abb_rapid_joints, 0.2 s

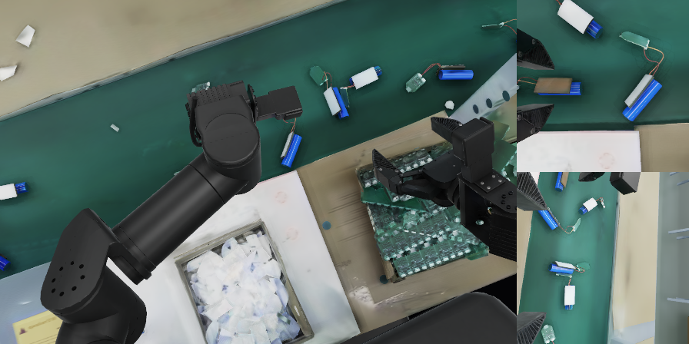R joints 26 -22 -16 -159 -57 71 -28, 368 -213 211, 79 16 -60, 17 -98 -3, 108. L joints -60 17 -81 -85 -26 63 -82, 472 53 67, 0 0 -100, -100 5 0, 43. Camera 192 94 1030, 22 -8 -97, -33 -94 0
T_ROB_R: MoveAbsJ [26.3,-21.6,-16.4,-158.7,-57.2,71.2,-27.5], vmax, fine, tool0;
T_ROB_R: g_MoveTo 108.0;
T_ROB_L: MoveAbsJ [-60.4,16.9,-81.1,-85.1,-26.3,63.0,-82.2], vmax, fine, tool0;
T_ROB_L: g_MoveTo 43.0;

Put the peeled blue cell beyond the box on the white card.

T_ROB_L: MoveAbsJ [-60.2,16.1,-80.8,-83.6,-26.2,62.9,-81.5], vmax, fine, tool0;
T_ROB_L: g_MoveTo 44.1;
